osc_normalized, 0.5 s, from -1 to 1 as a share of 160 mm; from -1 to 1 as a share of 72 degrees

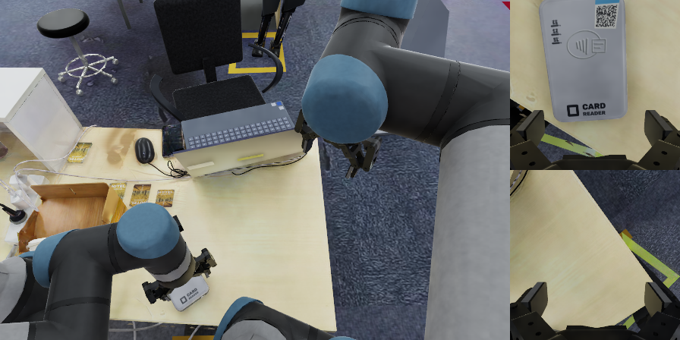R 336 -253 314, 1 0 -100, -65 -76 0, 85. L 180 37 76, 0 0 -100, 52 -86 0, 85. Camera 2 -115 742, 59 0 -81, -1 -100 -1

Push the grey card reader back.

[0.000, 0.000, 0.000, 0.000, 0.000, 0.000, -1.00, -0.127, -0.073, -0.152, -0.001, 0.000, 0.044, -1.00]
